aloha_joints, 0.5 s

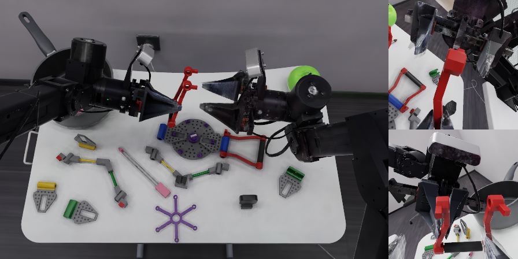R joints 14 118 51 77 -70 33, 376 -50 220, 12 99 5, 89 -8 -45, 66. L joints -18 112 71 -2 72 2, 366 14 201, -9 -98 -20, -74 -7 67, 6. Camera 19 -13 841, 42 -2 -91, 0 -100 2
[-0.317, 1.963, 1.231, -0.026, 1.249, 0.034, 0.07, 0.240, 2.066, 0.890, 1.336, -1.218, 0.584, 0.76]

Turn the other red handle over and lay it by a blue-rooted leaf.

[-0.310, 1.935, 1.169, 0.056, 1.333, -0.009, 0.00, 0.240, 2.066, 0.890, 1.332, -1.213, 0.582, 0.76]
